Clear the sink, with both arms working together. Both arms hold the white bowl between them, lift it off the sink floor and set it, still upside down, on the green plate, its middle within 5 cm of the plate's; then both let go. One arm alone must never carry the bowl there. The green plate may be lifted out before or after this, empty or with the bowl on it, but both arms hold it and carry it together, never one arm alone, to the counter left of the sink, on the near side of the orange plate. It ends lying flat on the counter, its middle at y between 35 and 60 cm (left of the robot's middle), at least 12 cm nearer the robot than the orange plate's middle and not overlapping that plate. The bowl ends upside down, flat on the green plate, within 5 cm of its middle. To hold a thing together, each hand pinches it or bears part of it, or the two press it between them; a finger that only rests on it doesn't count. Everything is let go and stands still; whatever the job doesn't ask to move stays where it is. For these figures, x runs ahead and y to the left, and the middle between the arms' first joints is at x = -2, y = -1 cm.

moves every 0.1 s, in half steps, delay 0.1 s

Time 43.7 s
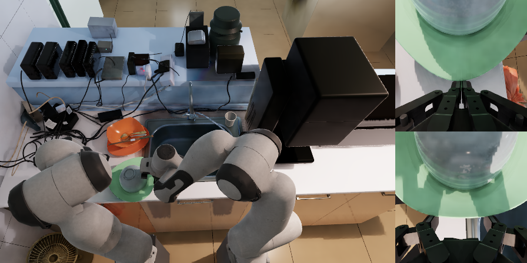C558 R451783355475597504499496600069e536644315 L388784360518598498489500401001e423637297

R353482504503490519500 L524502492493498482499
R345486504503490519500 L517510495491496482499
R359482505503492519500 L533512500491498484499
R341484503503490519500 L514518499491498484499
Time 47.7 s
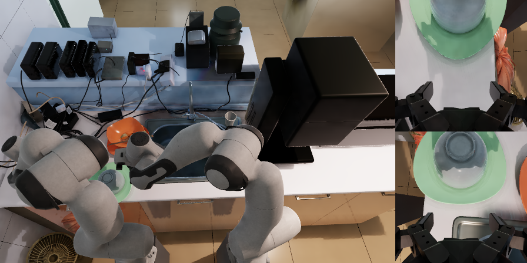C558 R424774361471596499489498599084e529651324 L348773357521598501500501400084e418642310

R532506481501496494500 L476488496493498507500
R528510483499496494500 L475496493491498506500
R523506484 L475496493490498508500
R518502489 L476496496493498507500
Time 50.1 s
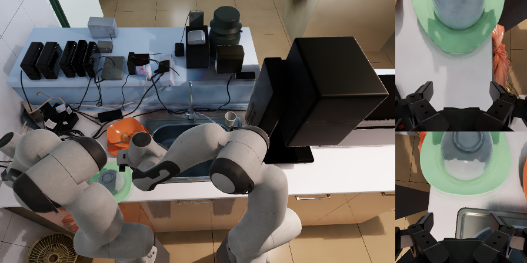C558 R428773359474597499487498599084e531648321 L345771357519598498501498400084e418641308

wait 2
R498498502
R498498502
R498498502
R498498502
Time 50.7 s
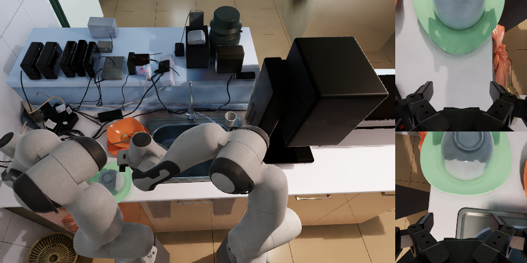C558 R429773359474597498487498599084e531648321 L345771357519598499501498400084e418641308

R498498502
R498498502
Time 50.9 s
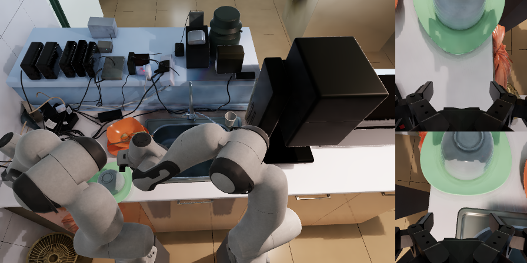C558 R429773359474597498487498599084e531648321 L345771357519598499501499400084e418641308

done
